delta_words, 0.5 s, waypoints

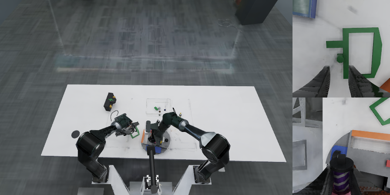R 20 929 284, -39 89 -22, 5 26 97, 19. L -145 1000 356, -4 100 9, 87 -1 49, 24. Camera 1059, -2 85 53, 100 2 0

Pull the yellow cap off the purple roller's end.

R left 14 up 10 away 10 tipnear 14 cw 22 tipleft 2 close 19 L right 0 open 1
